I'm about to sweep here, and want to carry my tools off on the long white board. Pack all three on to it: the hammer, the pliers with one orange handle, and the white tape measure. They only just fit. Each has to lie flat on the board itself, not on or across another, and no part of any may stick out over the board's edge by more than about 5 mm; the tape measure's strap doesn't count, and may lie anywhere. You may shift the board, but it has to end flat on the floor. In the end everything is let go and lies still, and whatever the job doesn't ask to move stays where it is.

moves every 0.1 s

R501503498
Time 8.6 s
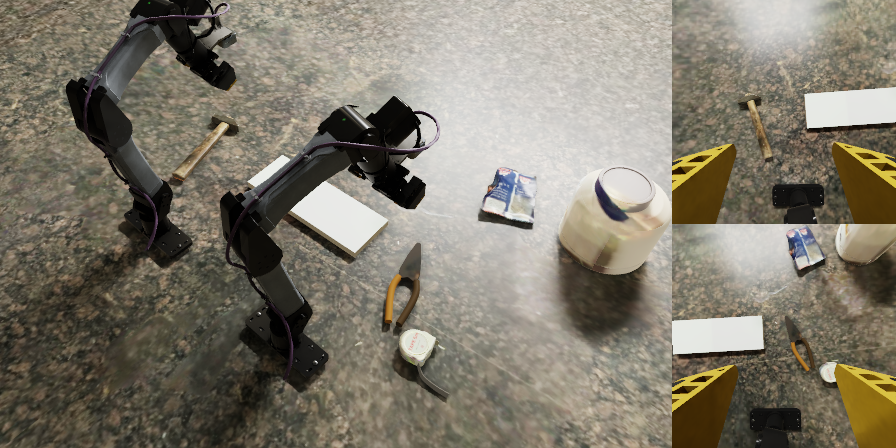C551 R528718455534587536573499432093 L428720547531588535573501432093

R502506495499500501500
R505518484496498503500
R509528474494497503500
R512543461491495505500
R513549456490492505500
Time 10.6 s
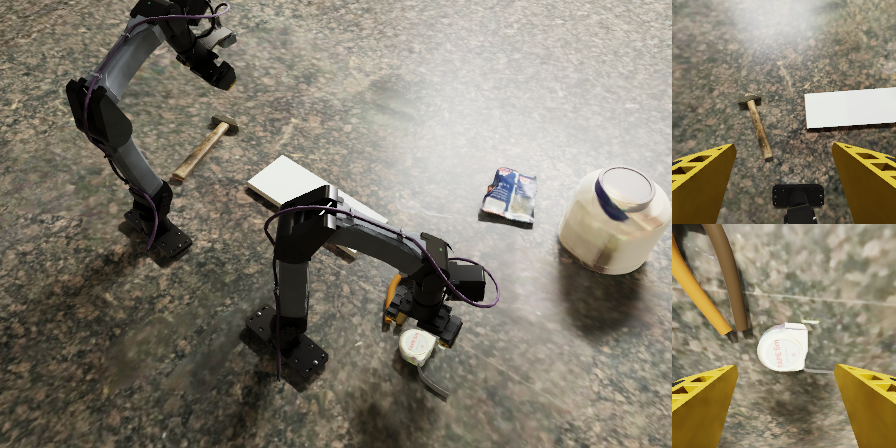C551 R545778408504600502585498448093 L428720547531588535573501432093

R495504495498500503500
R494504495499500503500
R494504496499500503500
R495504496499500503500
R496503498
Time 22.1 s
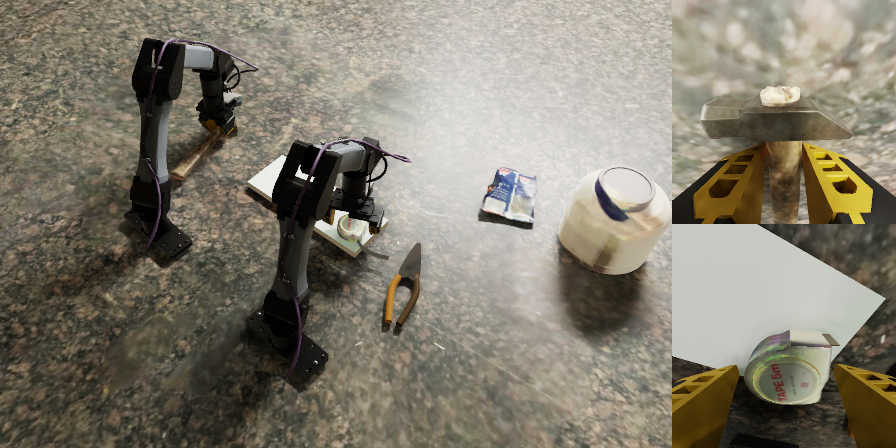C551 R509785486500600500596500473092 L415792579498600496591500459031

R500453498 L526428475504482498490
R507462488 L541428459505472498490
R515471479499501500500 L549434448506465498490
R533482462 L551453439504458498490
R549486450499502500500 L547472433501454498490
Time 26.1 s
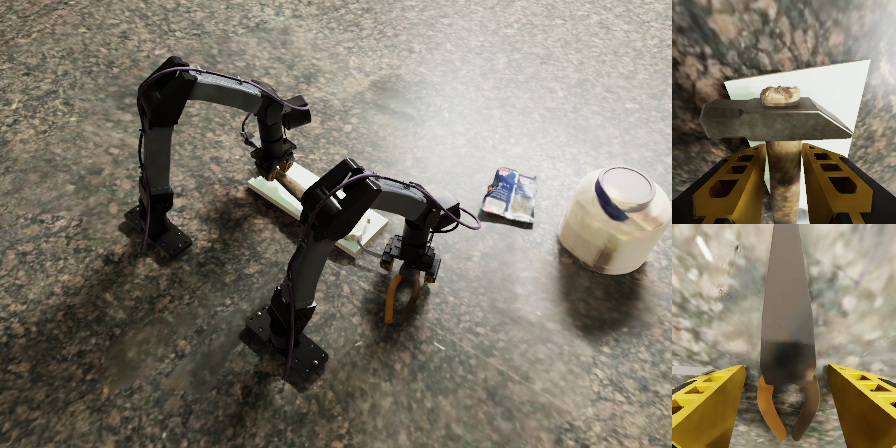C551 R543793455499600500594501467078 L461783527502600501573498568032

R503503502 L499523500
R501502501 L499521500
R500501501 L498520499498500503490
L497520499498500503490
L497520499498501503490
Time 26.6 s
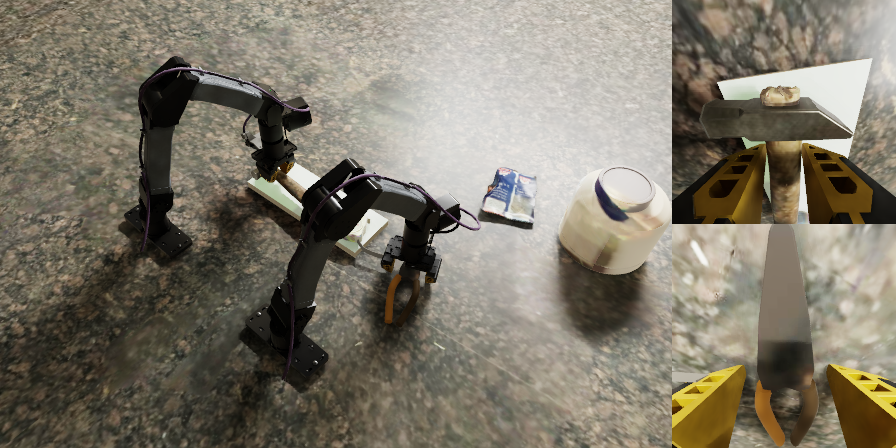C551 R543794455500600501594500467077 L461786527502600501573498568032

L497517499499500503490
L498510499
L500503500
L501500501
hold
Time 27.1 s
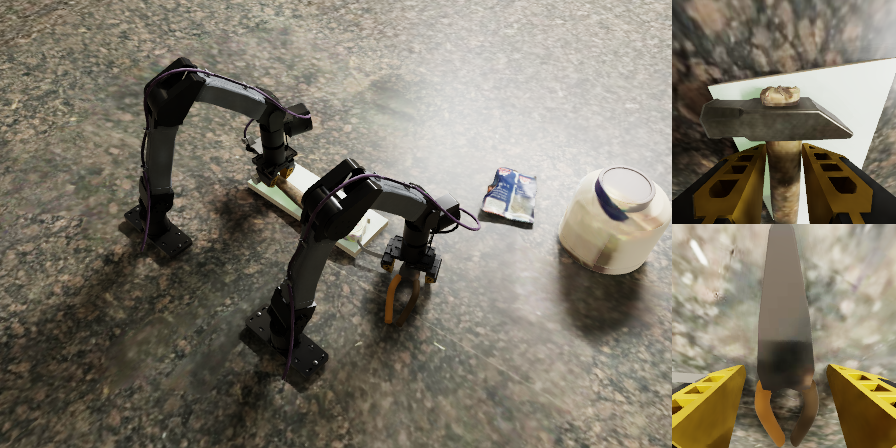C551 R543794455500600501594500467077 L461789527500600500573500568032

hold
hold
R500500500500499500460 L499499500500500501526
R500500500500499500460 L499499500500500501526
R500500500500499500460 L499499500500500501523
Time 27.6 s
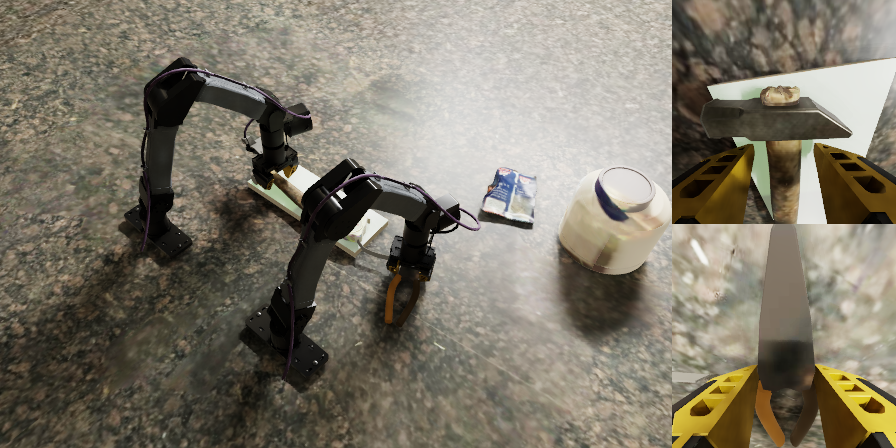C551 R543794455500600501594500467050 L461789527500600500573500568056

R500500500500500500460 L499499500
R500500500500500500460
R500500500500500500460
R500493500 L499494500
R500486500 L499489500
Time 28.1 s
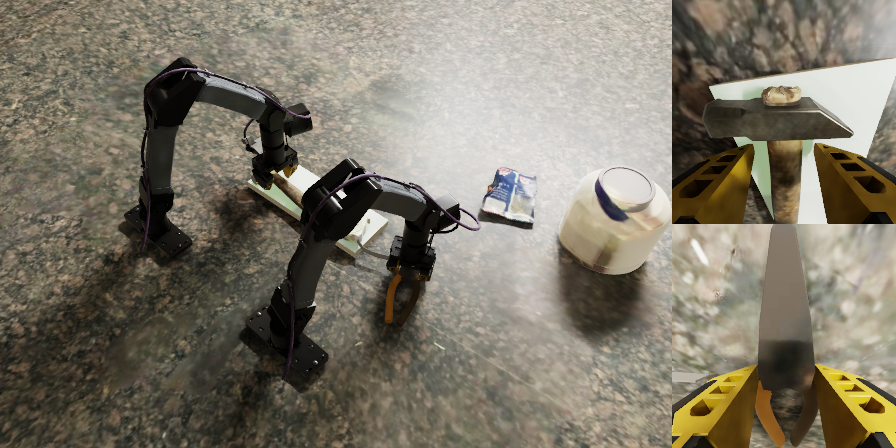C551 R543794455500600501595500467050 L461789527500600500574500568056

R500470500 L499480500
R500455500 L500472500
R500441501 L499468500
R501430502 L498466500501501499500
R494434508502508497490 L492466502503507497500
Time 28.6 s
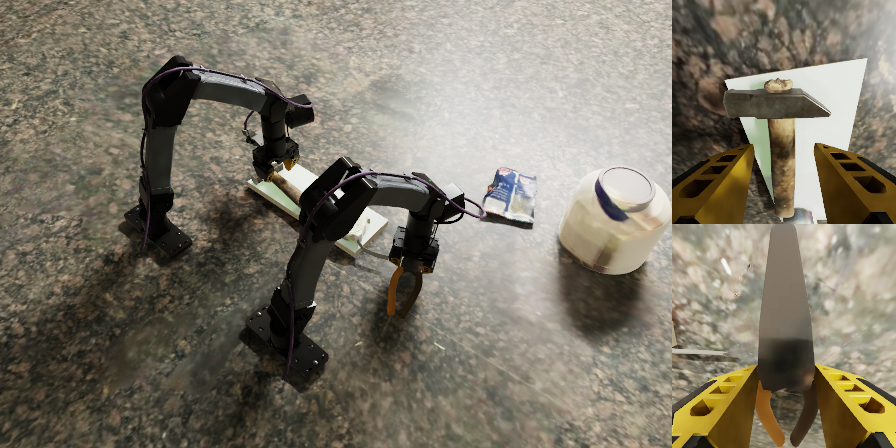C551 R544785456499600500595501467050 L461782527499600499574501567056

R486442513501515498490 L486467505504513496500
R472458526501530500490 L476459512508527495500
R462469539501542500490 L467452519512539494500
R456473549501554500490 L460450522516546496500
R456474553502562498490 L457452521518549498500
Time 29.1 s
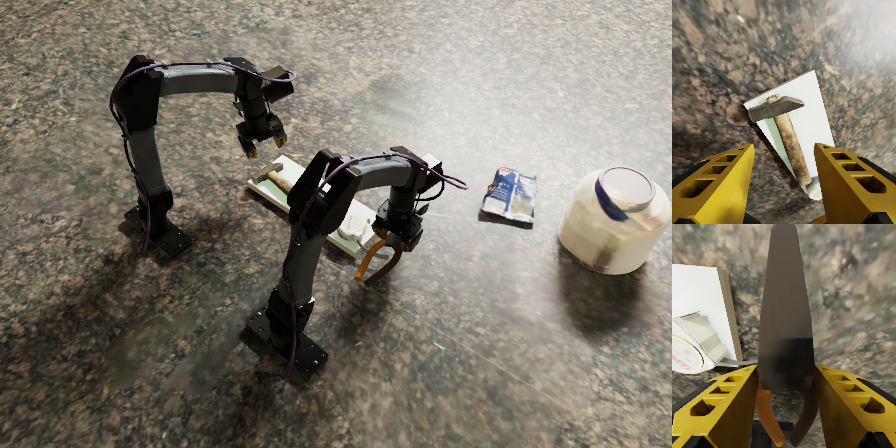C551 R532778469498600499578501438050 L454764532512599510591485539056

R458474555503568498490 L465463516516544501500
R459478555502571498490 L471473512514538503500
R459483554501573500490 L481486507509528504500
R458488554501574501490 L487492505507519503500
R458491552500573502490 L492495504505512501500
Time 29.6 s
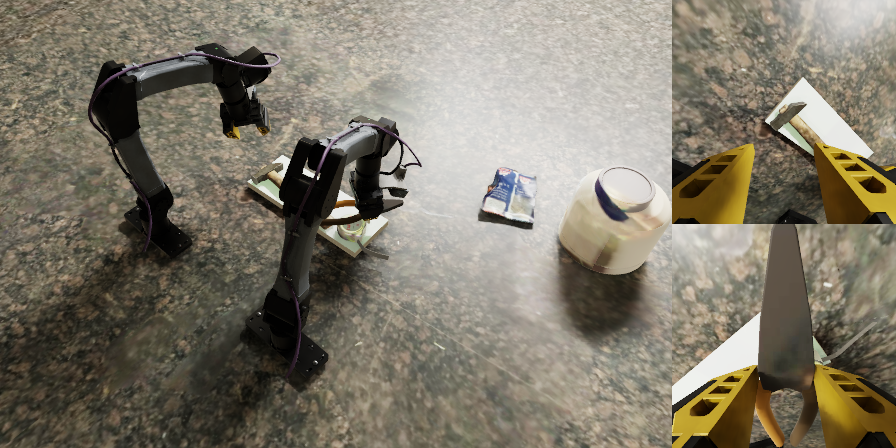C551 R516776493500600501516501401050 L446755536515598516599484503056

R458492551501572501490 L495495504504507500500
R464493545501565501490 L496496504504504499500
R469495537500558501490 L496496504504503499500
R480495523500545501490 L497496504503502499500
R486496515500534501490 L497496504503502499500
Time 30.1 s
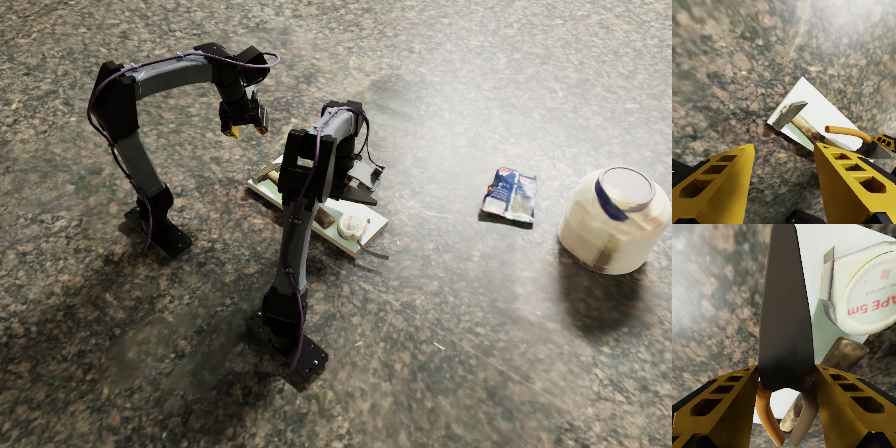C551 R504779509500600501457500410050 L446755536516597516599484499056

R493493506500523500490 L497497504503501499500
R496491505501514500490 L498499503
R497488505501509499490 L499500502
R498487505502505499490
R498487505502504499490 L502501502
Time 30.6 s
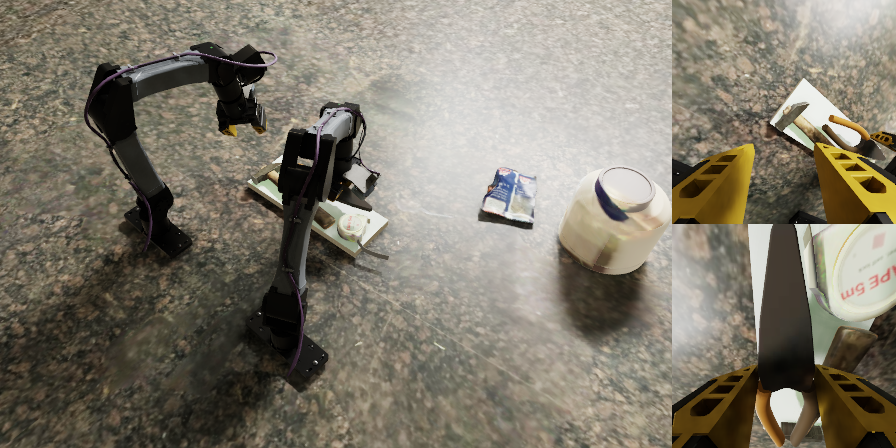C551 R502781509499600499442499419050 L444754536516597518599484497056

R498487505502503499490 L502501501
R498487505502502499490 L502501501
R498487505 L502500501
R498488504 L502500501
R499490502 L502500501
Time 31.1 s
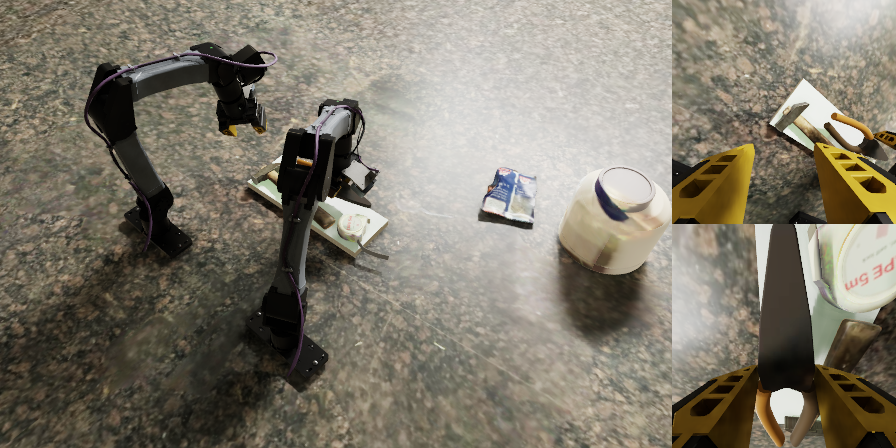C551 R502779511500600501441501420050 L444754536516597518599484497056

R499494498
R500496497
R500498497
R501498499
R501498500
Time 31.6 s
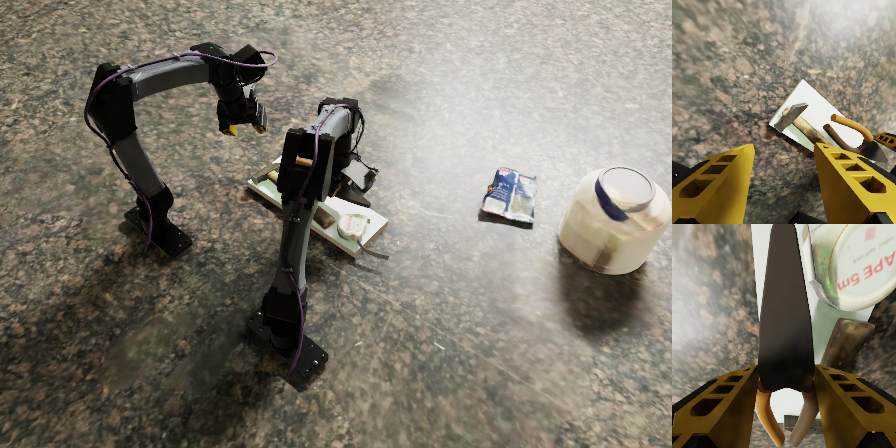C551 R502778510500600500440500420050 L444754536516597518599484497056

R501498500
R501498500
R500498500
R500498501
R500498501
R500498501
hold
R500498500
R500501500
R500505500
R500512500
R500519500
R500525500
R501526502
R502525504
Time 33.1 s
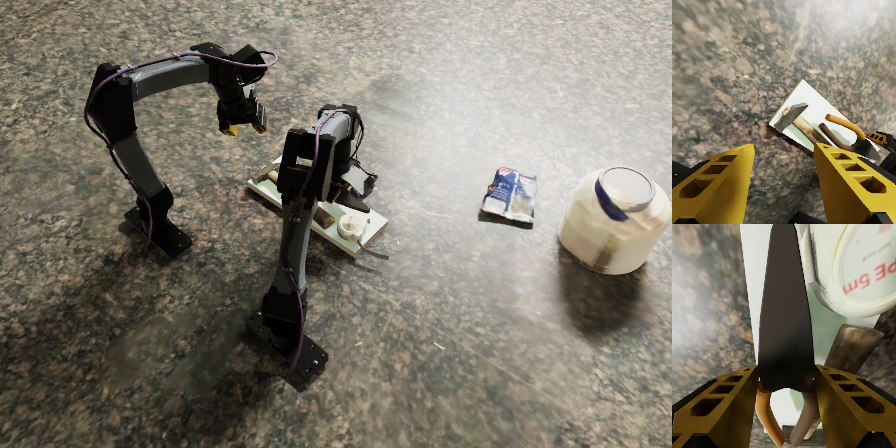C551 R502783509500600499440499420050 L444754536516597518599484497056

R502524504
R501522503
R501520502
R501517501
R501516501
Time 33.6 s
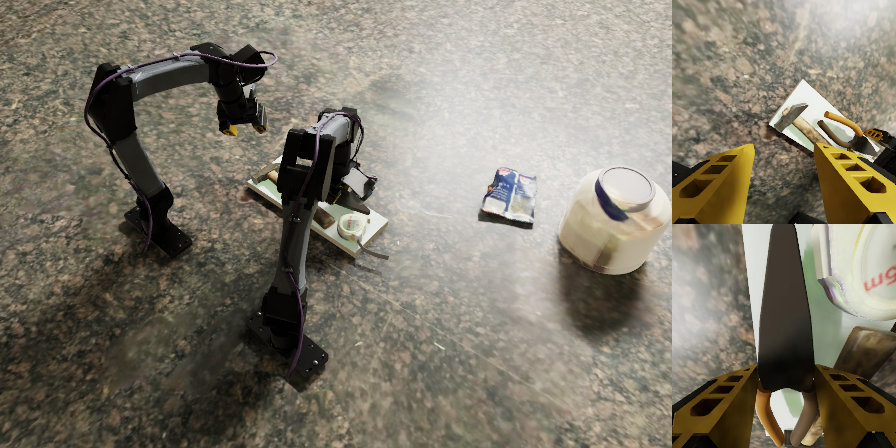C551 R502785510500600501440501420050 L444754536516597518599484497056

R500516500
R500516499
R500516499
R500515499
R500513499
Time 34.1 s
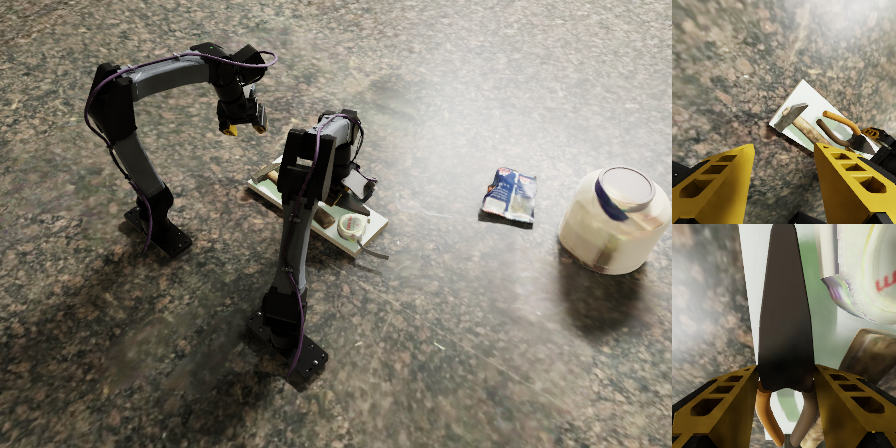C551 R502787510500600502440501420050 L444754536516597518599484497056

R500509499
R500505499
hold
hold
hold
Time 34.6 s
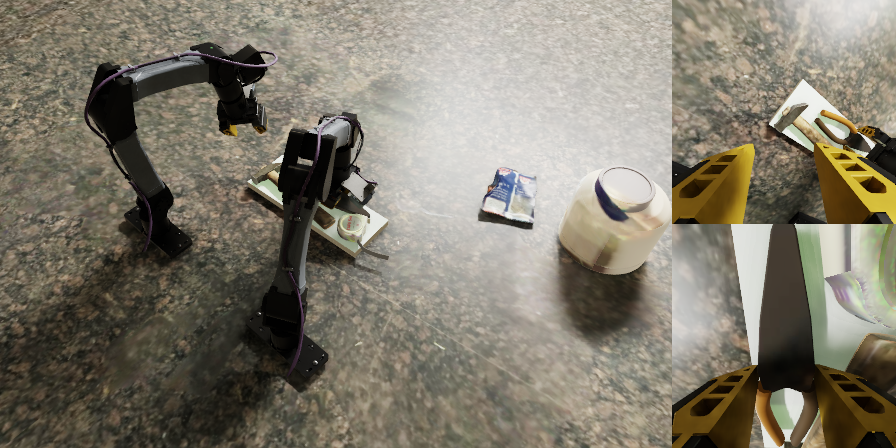C551 R502789510500600501440501420050 L445754536516597518599484497056

R500500500499500500514
R500500500499501500510
R500500500499501500509
hold
hold
hold
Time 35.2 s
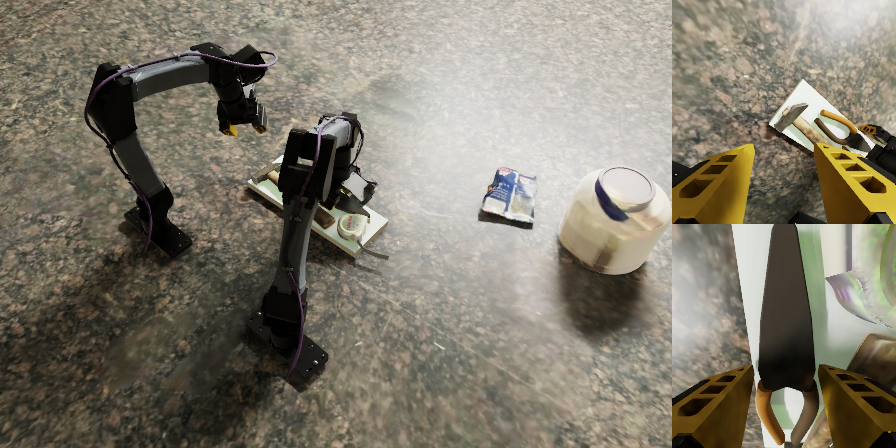C551 R502789510500600501440501420060 L445754536516597518599484497056

R500495499
R500491498
R499481496
R499472494
R497458489
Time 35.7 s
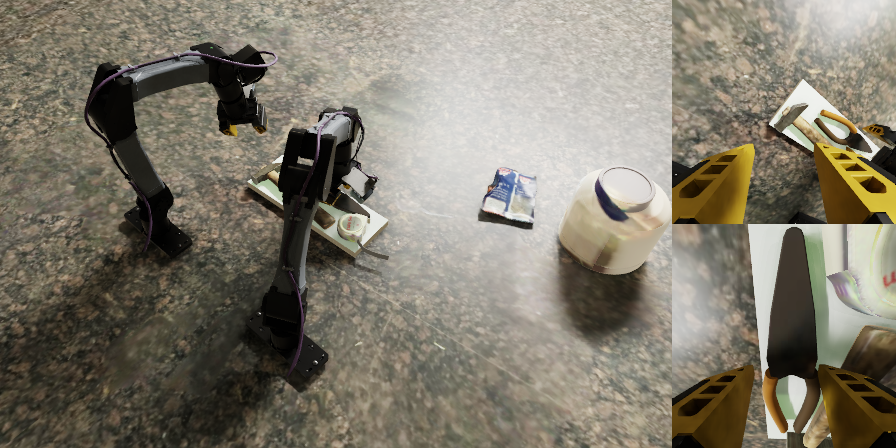C551 R502785512500600501440501420060 L445754536516597518599484497056

R496446484
R495438479
R494431476
R494437476
R495447477
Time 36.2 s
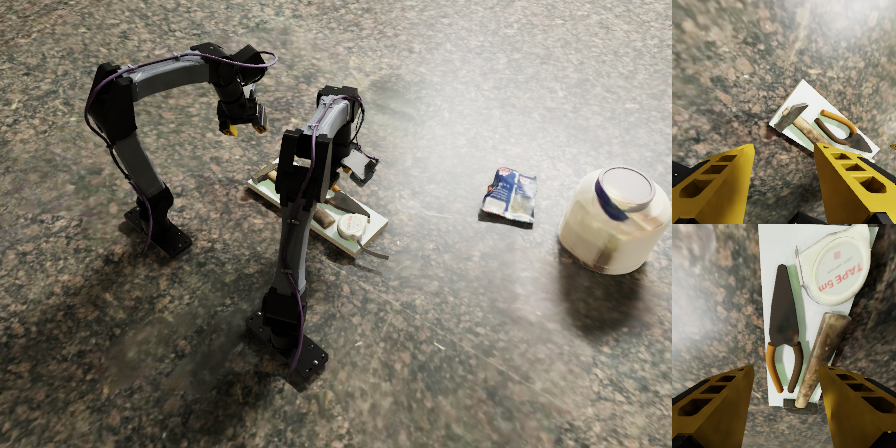C551 R502769509500600501440501420060 L445754536516597518599484497056

R495464479
R496475483
R497481486
R498482490
R499482492
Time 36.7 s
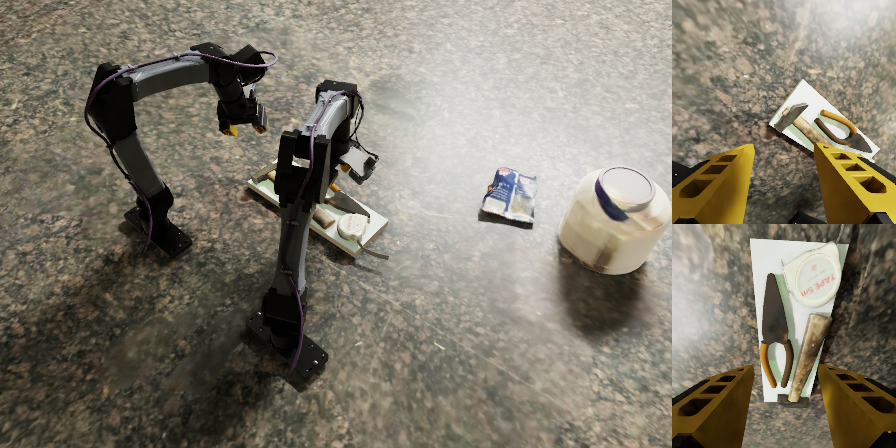C551 R501764506499600497440498420060 L445754536516597518599484497056

R499482493503500500500
R499483495503500500500
R500489496
R499496498
R500502500
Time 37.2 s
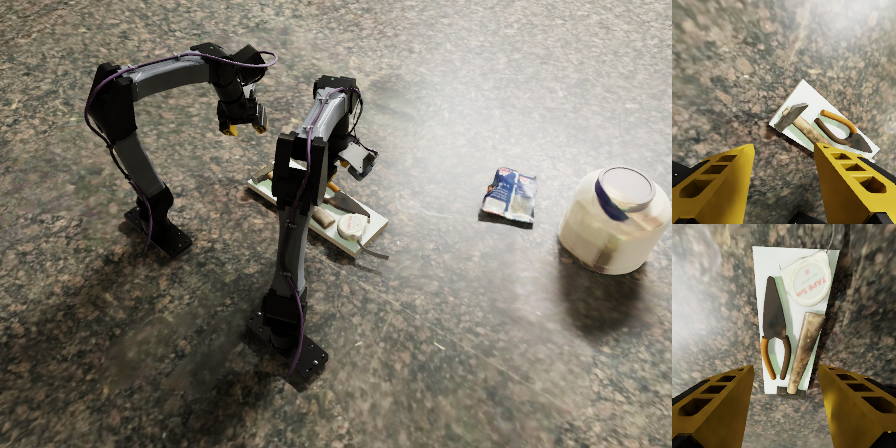C551 R500759504500600501440501420060 L445754536516597518599484497056

R499504501
R499504501
R499503501
R500504501
R500503501
R499503501
R499503501
R499503501
R499503501
R499503501
R500503501
R500503501
R500503501
R500503501
R501503501
R501503501
R500503501
R500502501
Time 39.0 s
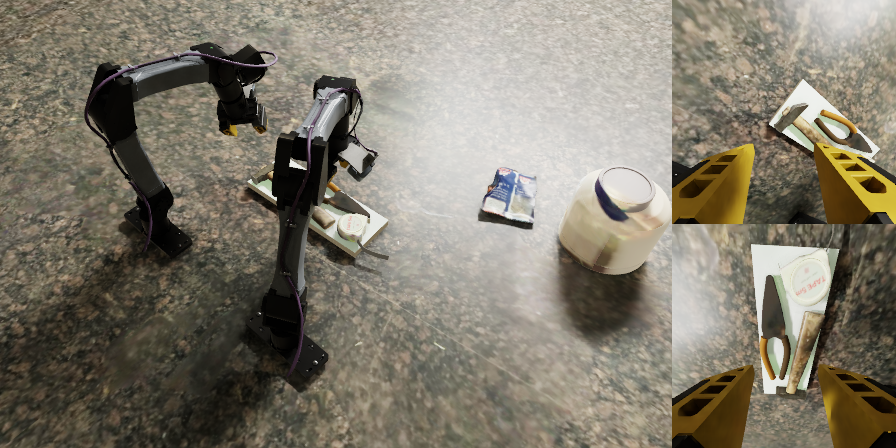C551 R500759504499600500440500420060 L445754536516597518599484497056

done
